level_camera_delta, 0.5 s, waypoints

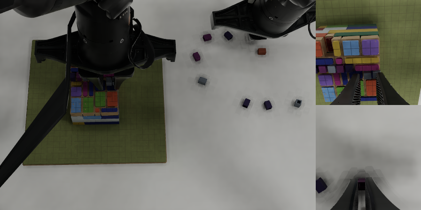R 176 661 423, -5 96 26, 99 2 13, 6. L -38 613 313, 0 100 -2, 100 0 4, 14. Camera 680, 4 91 41, 100 -4 0

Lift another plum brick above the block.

R500470499500500500496 L483491490500500500499
